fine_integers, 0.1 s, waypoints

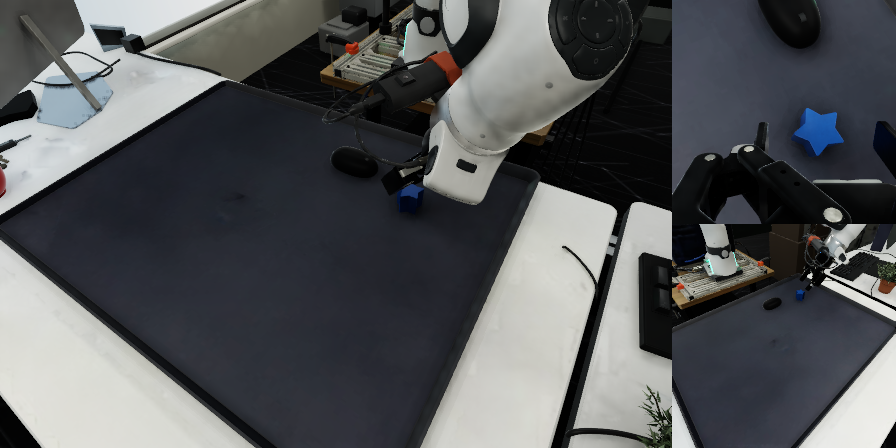R 464 176 84, -28 -49 -82, -89 45 4, 78. Camera 887 350 488, -52 -41 -75, -56 82 -6
46369,17566,8384,13723,-21906,3818,7799

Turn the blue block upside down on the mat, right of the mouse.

47196,19131,8273,12450,-21609,4159,7767
